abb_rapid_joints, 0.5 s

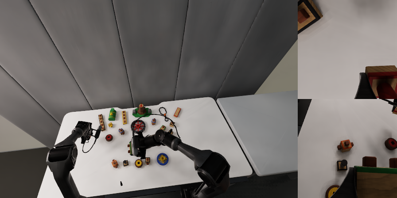R joints 36 92 -58 56 37 -102, 248 37 215, 9 74 -66, 98 6 20, 63. L joints 3 113 -76 18 40 93, 427 361 78, 21 22 -95, -96 25 -16, 31. Camera -75 -47 1007, 65 -4 -76, -9 -100 -3
T_ROB_R: MoveAbsJ [36.2,92.4,-58.1,56.1,36.9,-101.7], vmax, fine, tool0;
T_ROB_R: g_MoveTo 63.1;
T_ROB_L: MoveAbsJ [2.7,112.9,-75.8,17.9,40.0,93.5], vmax, fine, tool0;
T_ROB_L: g_MoveTo 30.9;

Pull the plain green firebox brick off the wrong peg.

T_ROB_R: g_MoveTo 22.8;
T_ROB_L: MoveAbsJ [10.6,129.8,-95.6,7.7,52.0,107.9], vmax, fine, tool0;
T_ROB_L: g_MoveTo 0.0;
